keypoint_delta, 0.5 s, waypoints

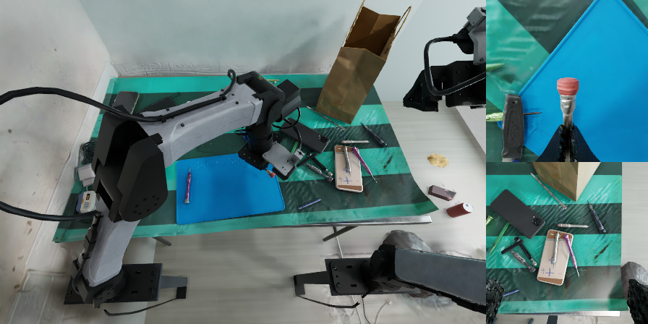R 359 301 298, -1 88 48, 100 -2 5, 94. L 61 532 279, 14 99 -9, -64 2 -77, 6. Camera 609, 1 88 48, 100 -1 0

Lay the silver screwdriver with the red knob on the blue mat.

R500500500 L542537446444488466450495433
